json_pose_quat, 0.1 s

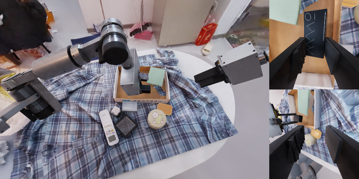R 641 -254 138, 3 71 -71, -3 -71 -71, 36. L 657 -20 65, 6 -23 -97, -100 3 -7, 31. Base. Head 0 60. Camera 372 -2 537, 50 0 -86, -1 -100 0
{"right": {"position": [0.641, -0.254, 0.138], "rotation": [0.383, -0.924, 0.018, -0.009], "gripper": 0.036}, "left": {"position": [0.657, -0.020, 0.065], "rotation": [0.056, 0.688, -0.716, 0.105], "gripper": 0.031}, "base": [0.000, 0.000, 0.000], "head": [0.000, 1.048]}

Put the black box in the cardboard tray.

{"right": {"gripper": 0.037}, "left": {"position": [0.657, -0.019, 0.057], "rotation": [-0.006, 0.684, -0.715, 0.146], "gripper": 0.029}}
